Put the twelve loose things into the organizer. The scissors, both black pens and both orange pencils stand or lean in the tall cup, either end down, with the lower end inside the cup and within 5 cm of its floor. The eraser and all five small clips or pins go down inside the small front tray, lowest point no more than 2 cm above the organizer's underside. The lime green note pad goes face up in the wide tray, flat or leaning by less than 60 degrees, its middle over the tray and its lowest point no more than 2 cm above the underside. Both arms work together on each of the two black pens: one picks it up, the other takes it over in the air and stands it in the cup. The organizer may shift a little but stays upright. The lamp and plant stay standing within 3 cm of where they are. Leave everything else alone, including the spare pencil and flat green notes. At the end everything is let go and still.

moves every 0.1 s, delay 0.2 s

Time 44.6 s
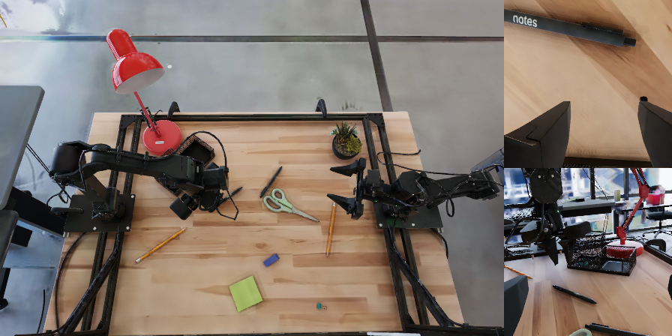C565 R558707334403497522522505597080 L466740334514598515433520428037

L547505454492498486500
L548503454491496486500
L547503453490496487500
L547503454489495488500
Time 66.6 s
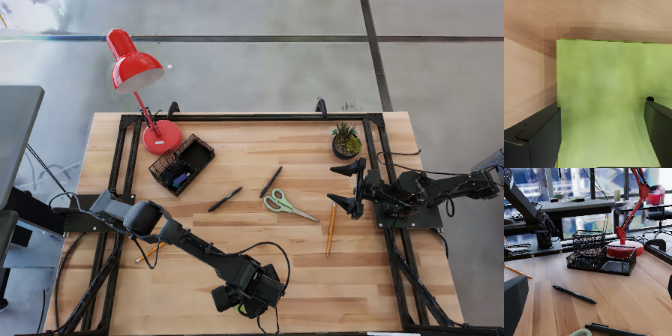C565 R558707334403497522522505597080 L499752265509599486408503460043

L500475501
L499477501
L499487500500500499514
L500496501
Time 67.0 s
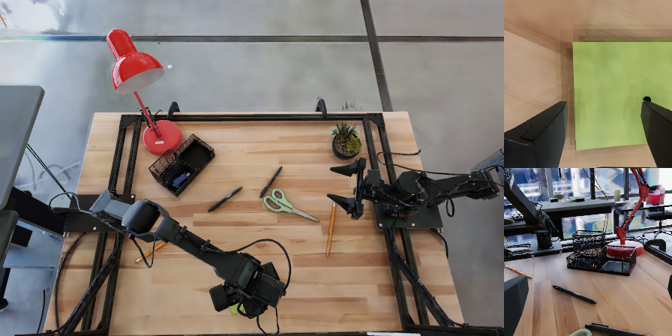C565 R558707334403497522522505597080 L498744265508599487408502460041

L501499500500500500494
L500500500500500500487
L501499500500500500491
hold
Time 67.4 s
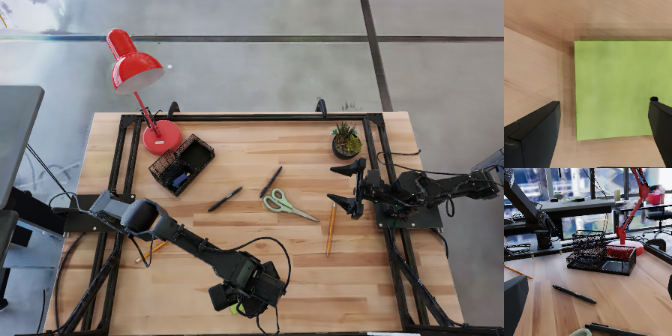C565 R558707334403497522522505597080 L498743265509599487408503460045

hold
hold
hold
hold
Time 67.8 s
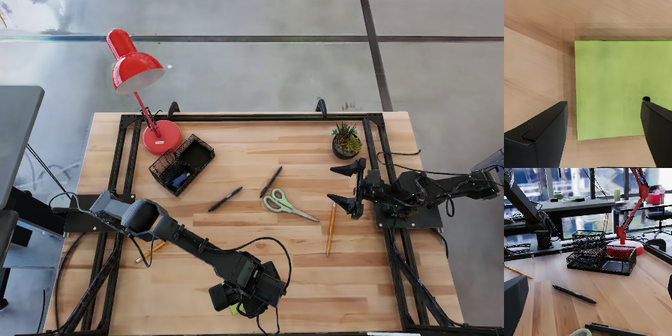C565 R558707334403497522522505597080 L498742265509599487408503460040

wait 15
L499500499500500498540
L498503499501500498540
L497503498501499497528
L498502499500499498508
L498502499500499498500
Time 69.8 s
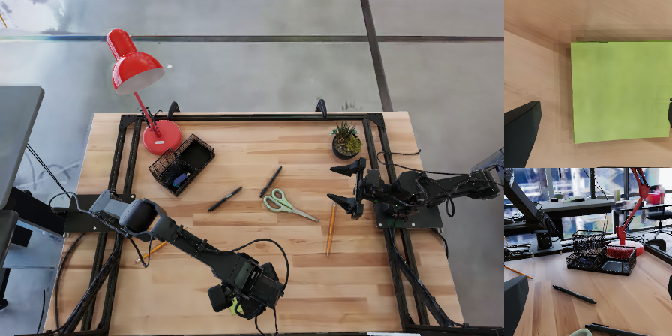C565 R558707334403497522522505597080 L497743265511599488408505460079

L497501499501500498500
L497503499501499498500
L498502499
L498502499501499498500
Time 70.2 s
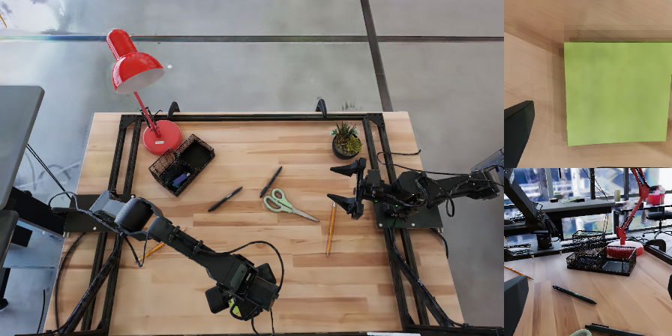C565 R558707334403497522522505597080 L496744264513598488409507460079

L498502500501499497500
L497503499
L498502499501500498500
L498502499501499498500
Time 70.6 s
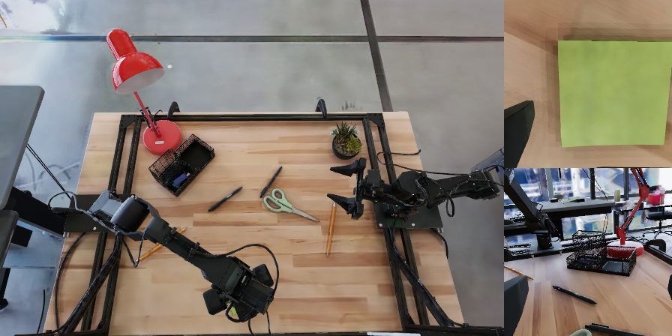C565 R558707334403497522522505597080 L495746264516598490410511459079

L497502499
L497503499501499498500
L498501499
L498501498501500497500
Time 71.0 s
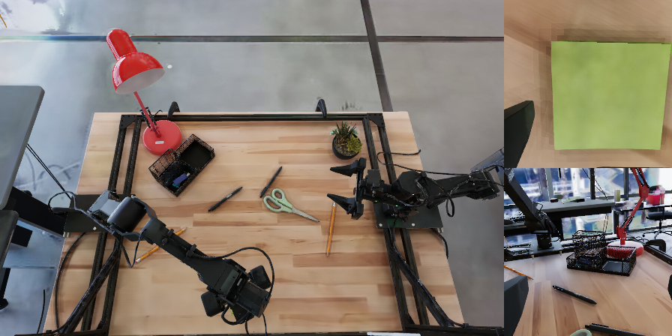C565 R558707334403497522522505597080 L494747263518598491410513458079

L498501499501499497500
L497503498501499497500
L498502499
L500502500
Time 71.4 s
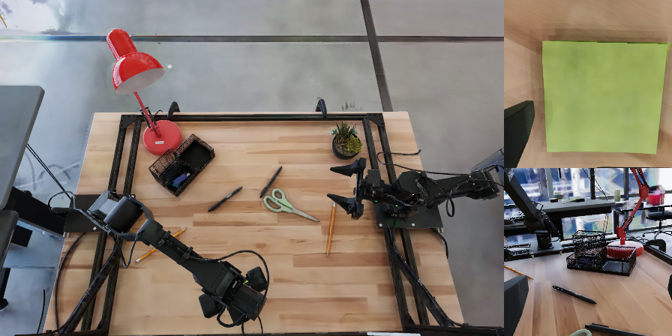C565 R558707334403497522522505597080 L493748263522597493411517458079

L501503501
L500503500
L499504501
L500505500
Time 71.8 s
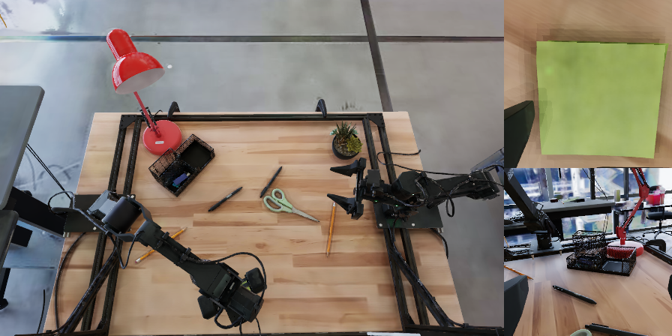C565 R558707334403497522522505597080 L492749262523597493411518458079

L500504500
L500503500
L500503500
L500504500
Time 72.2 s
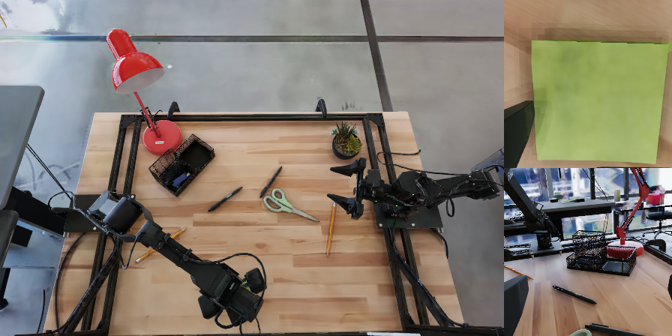C565 R558707334403497522522505597080 L492751262523597493411518458079

L500505501
L500505501
L500504500
L500505501
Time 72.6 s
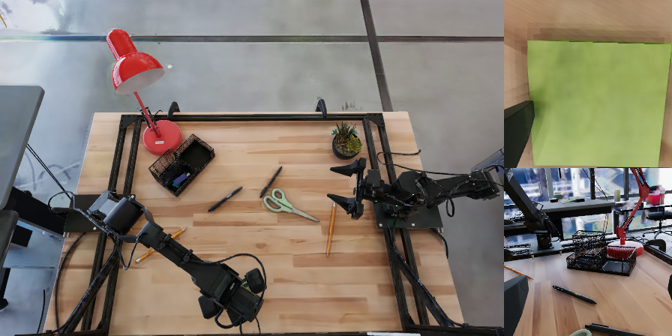C565 R558707334403497522522505597080 L492752262523597493411518458079

L499506500
L500500500
L500500500
hold
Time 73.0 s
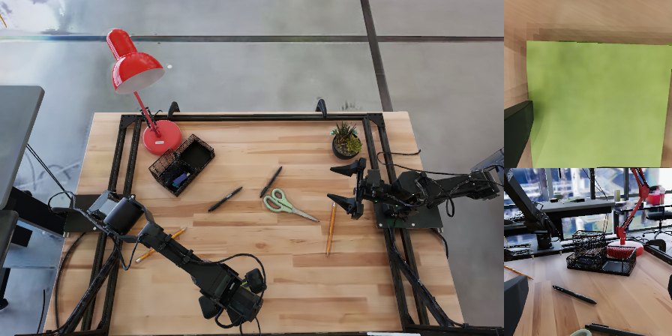C565 R558707334403497522522505597080 L493753262524597493411518458079

hold
L500499499
hold
hold
hold
L501500502
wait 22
L501498501501499497500
L502497502502499495500
L503499502500500499500
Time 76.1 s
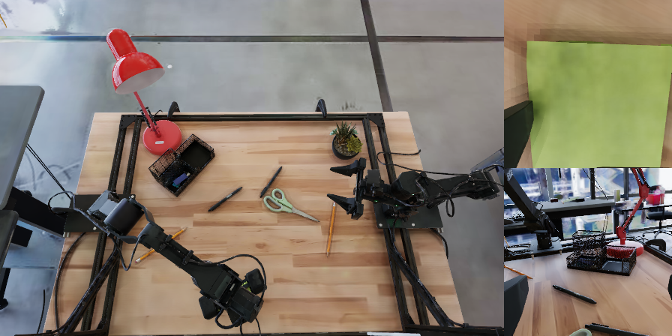C565 R558707334403497522522505597080 L493753262524597493411519458079

L504501501498501504500
L504501501498501504500
L502501499497502506500
L502502499495502509500
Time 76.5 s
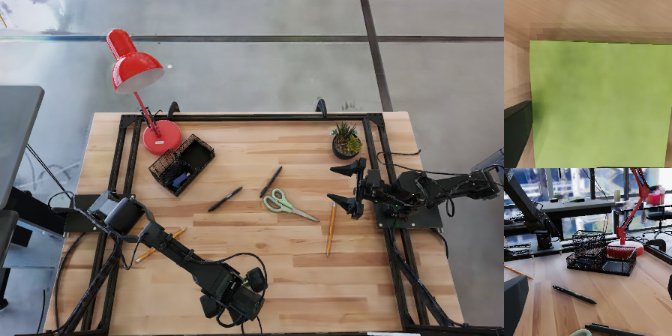C565 R558707334403497522522505597080 L494753263522597493411517457079

L500502498496502508500
L501501499497501505500
L501501498498501504500
L501500499498501503500
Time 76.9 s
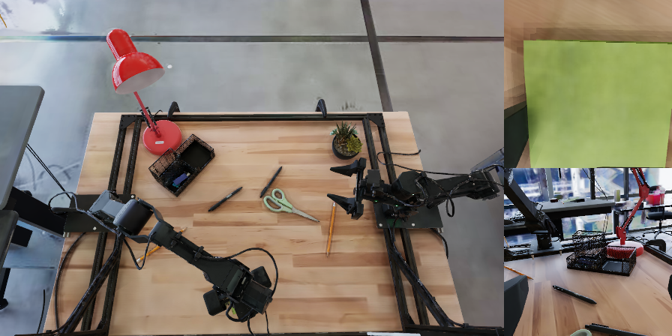C565 R558707334403497522522505597080 L494754263513598488409507458079

hold
hold
L500499498
L502498499
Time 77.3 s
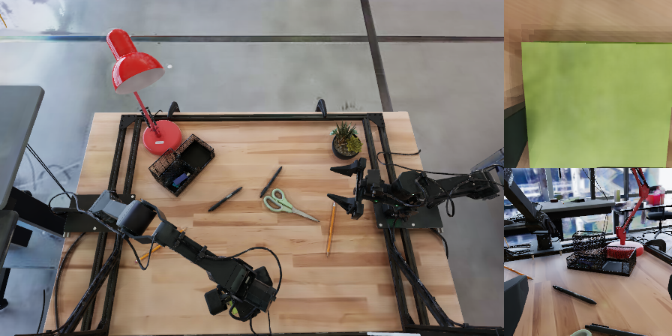C565 R558707334403497522522505597080 L494754263509599486409503459079

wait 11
L500502500
L500502500
L499503501
hold
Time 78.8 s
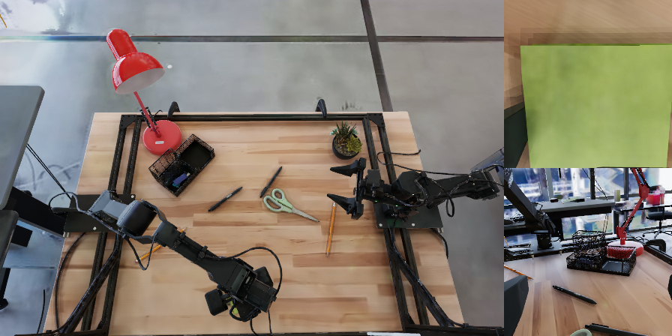C565 R558707334403497522522505597080 L494754263510599486409503459079

L499502501501500500461
L499501501501500501461
L499501501501499501468
L500501501500499500468
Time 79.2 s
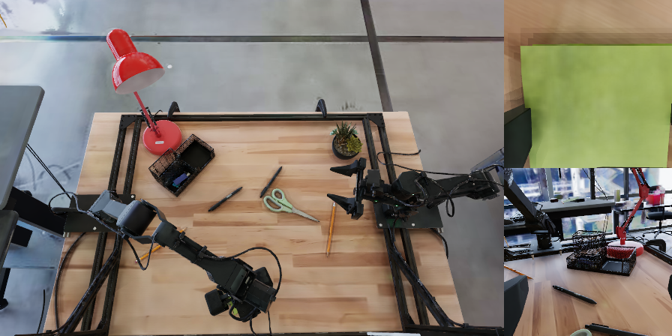C565 R558707334403497522522505597080 L494754263510598486409503459073

L499502501500500500468
L498497501
L498494502
L499484502
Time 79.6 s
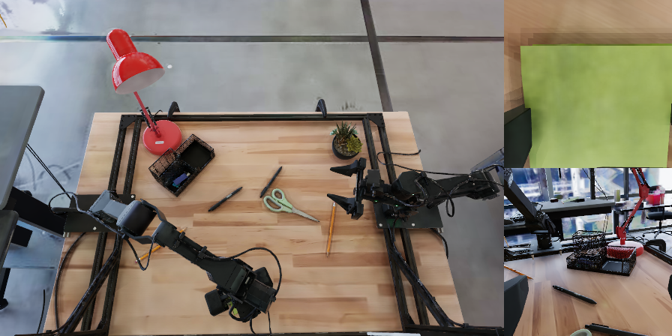C565 R558707334403497522522505597080 L494754263510598486409503459073

L499475502
L500473502
L500477502
L499486501
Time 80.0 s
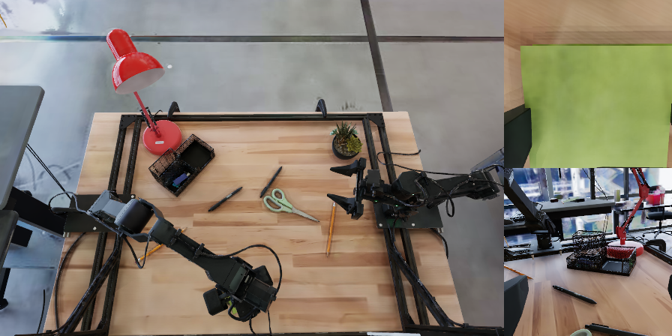C565 R558707334403497522522505597080 L494748263510599486409503459073

L500494500
hold
hold
hold
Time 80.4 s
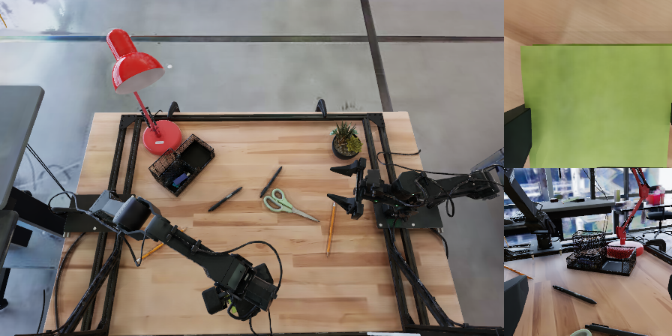C565 R558707334403497522522505597080 L494743264510599486409503459073

hold
L503499511501496501490
L506498521502491501490
L510496542503482501490
L512496556503476502490
L511495567503472503490
L507494567503472502490
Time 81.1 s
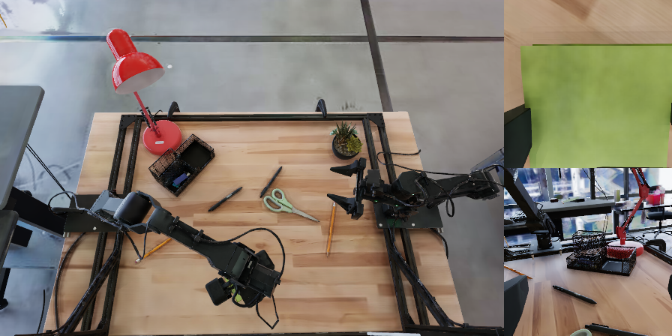C565 R558707334403497522522505597080 L496742274510599490417503445073

L501494567504472502490
L499494566504472503490
L494495567504471503490
L490494566504470502490
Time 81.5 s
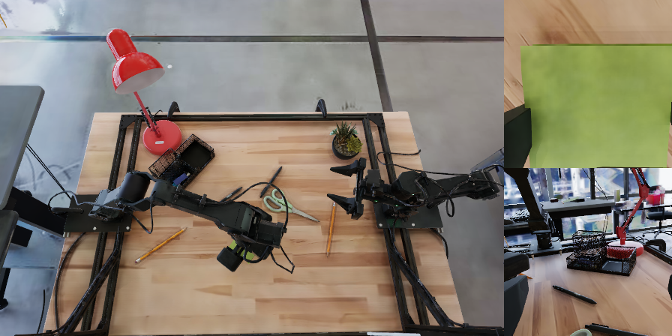C565 R558707334403497522522505597080 L498740301509600499444504417073

L484495565504470502490
L481495563504470503490
L476495563504470503490
L473495561504470503490
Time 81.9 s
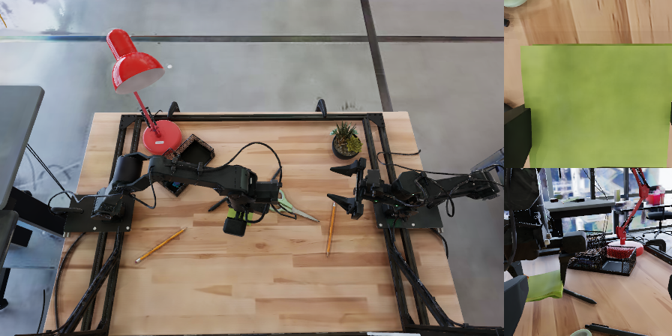C565 R558707334403497522522505597080 L492737330503600508487509401073

L468495558504469502490
L464495557504468502490
L460495553504468503490
L456496551505468503490
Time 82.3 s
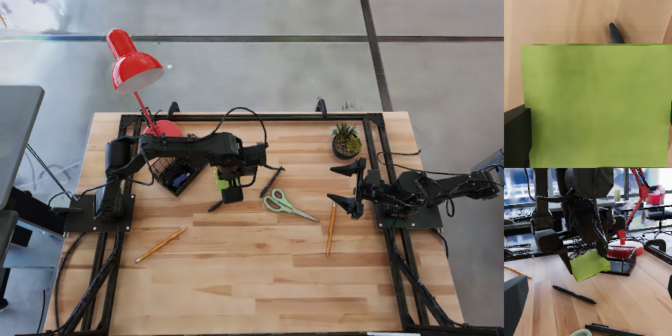C565 R558707334403497522522505597080 L482735350496599513524514404073

L452496546505468503490
L449496543505467503490
L459502531504474503490
L470509520503482502490
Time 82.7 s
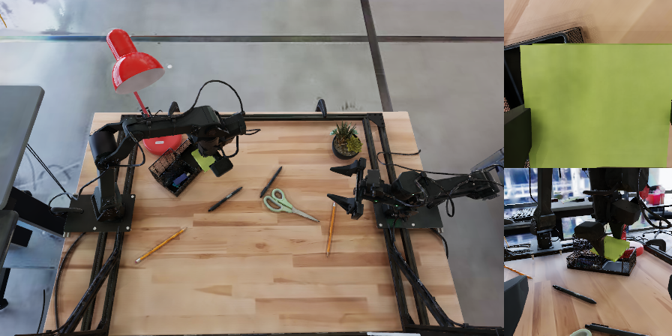C565 R558707334403497522522505597080 L464733370485598515562521425073

L485520509501492501490
L494525504
L499524502
L499521500
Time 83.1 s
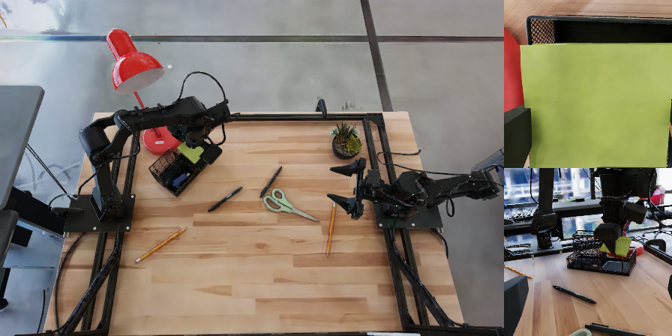C565 R558707334403497522522505597080 L453738377479597515577525441073

L499516501
L499514500
L499511500
L499508500
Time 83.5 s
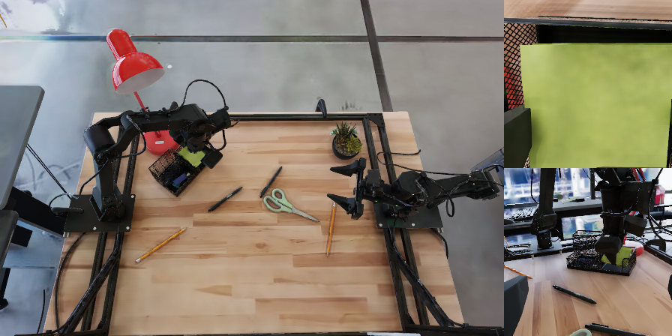C565 R558707334403497522522505597080 L453746377479597515577525441073

L499504501500500501514
L499502500500500500508
L500500499500500500507
hold
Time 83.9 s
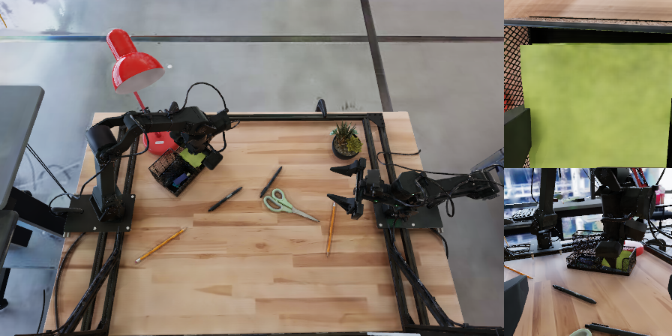C565 R558707334403497522522505597080 L453748378479597515577525441076

hold
hold
hold
hold
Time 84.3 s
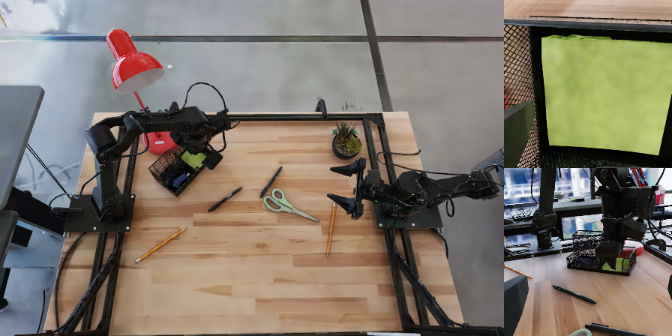C565 R558707334403497522522505597080 L453748377479597515576526441079

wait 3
R496495501502500499500 L501492500
R492491501503500498500 L500485499
R482499503507500491500 L503470498
R474511504510500484500 L503459497
R466520506512499479460 L507456483502507494500
R462524506513497476460 L510460470503513489500
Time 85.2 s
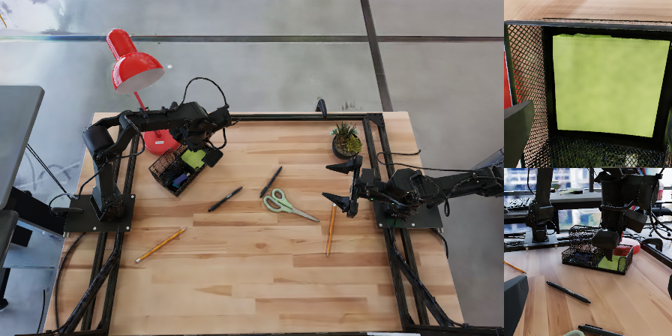C565 R552707335403507523522493597080 L454738377479597515576526441079

R456527508513493473469 L511465456504520483471
R453530508512490470489 L507470446503525481471
R450529508509487469500 L502473443504527478482
R449531509507486468500 L498476443503527478500
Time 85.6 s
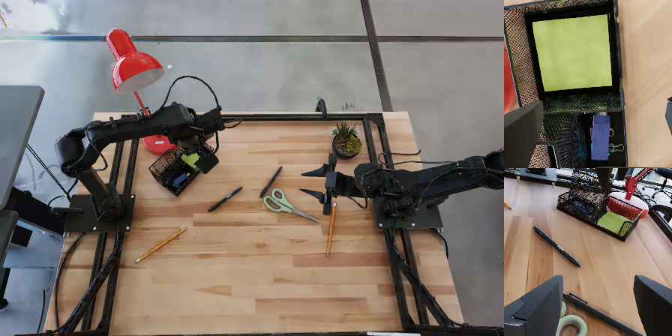C565 R537717337408535520510472595039 L456725364499598522566517427061

R449530510504484470500 L492481445503527478500
R450531507501482470500 L489485446502528478500
R453526508498482474500 L486489449502528478500
R457523507496483477500 L483492451501528478500
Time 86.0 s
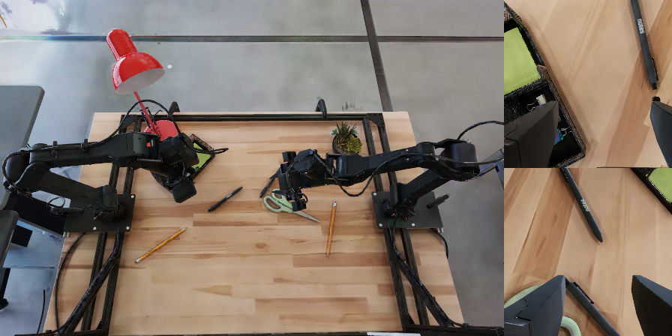C565 R517730340429570507476466591037 L454716341536591520537505407051

R462521506494484481500 L482496456501526478500
R465521506494485483500 L482498460500525479500
R470517504494487486500 L487500472500518485500
R474514504494489489500 L492500483500511490500
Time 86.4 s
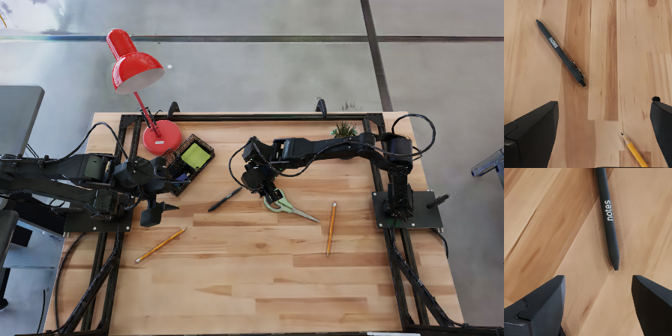C565 R500739343454588488447484583037 L447714323566575502501502400051

R483510502495493492500 L497500491499505495500
R490507501496496495500 L499500497
R496503500
hold
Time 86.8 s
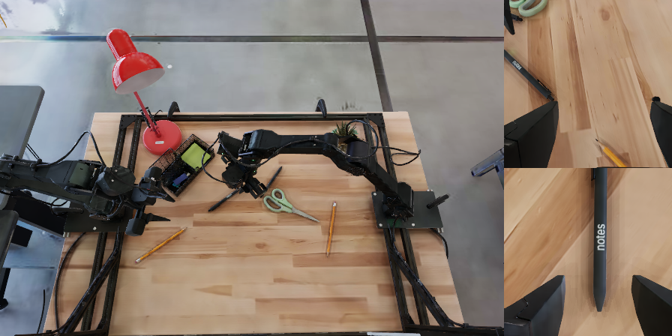C565 R491744344470592477436498577037 L445714316575566491486502401051

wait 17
R499501500
R499503500
R499504499
R499504499
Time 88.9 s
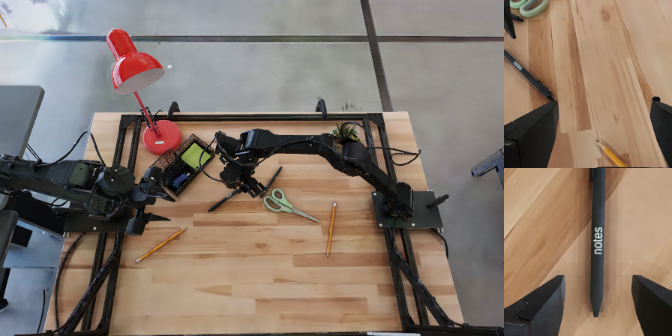C565 R490745345471592475435500576037 L445714316575566491487502401051

R499503499
R498503499500501500500
R499506500
R500503499
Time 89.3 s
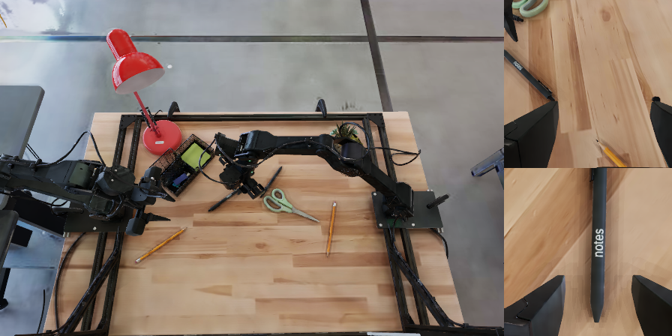C565 R490747344471592475435500576037 L445714316575566491487502401051

R499503499
R499504500500501500500
R499505500
R499504500
